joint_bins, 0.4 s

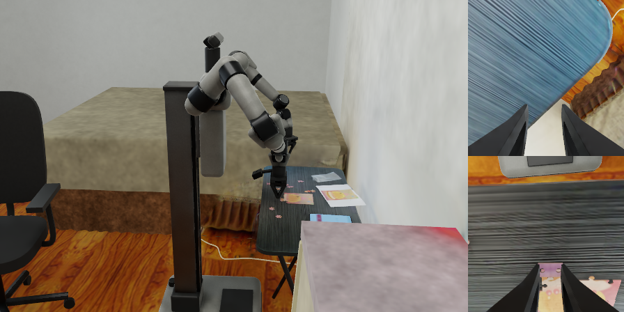R joints -47 36 -92 -109 -56 -5 -64, 298 -14 24, 0 0 -100, 7 100 0, 18. L joints -34 86 -59 -110 -45 -27 -45, 346 343 82, 1 0 -100, -58 81 -1, 30. Torso joints 649. Base. Camera 216 -1731 822, -6 94 -34, 100 6 0

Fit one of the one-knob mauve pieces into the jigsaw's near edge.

131 126 128 132 126 128 129 41 128 128 128 128 128 128 128 83 128 128 128 128
